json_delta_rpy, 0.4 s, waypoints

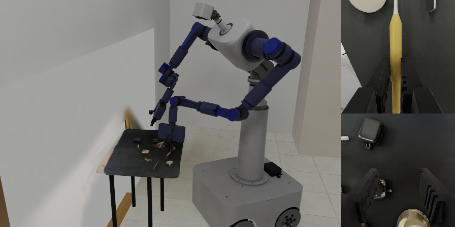R 437 -225 110, 44 -16 -88, -33 -94 0, 33. L 425 73 50, 14 15 -98, 72 -70 0, 9. Camera 1007 1675 898, -32 -88 -34, -94 34 0

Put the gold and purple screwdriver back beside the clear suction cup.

{"right": {"position": {"x": -2.5, "y": 4.5, "z": -1.2}, "rotation": {"roll": 0.1, "pitch": -0.1, "yaw": 0.4}, "grip": 0.40}, "left": {"position": {"x": 0.6, "y": -1.1, "z": -6.7}, "rotation": {"roll": -0.2, "pitch": -0.2, "yaw": -0.1}, "grip": 0.03}}
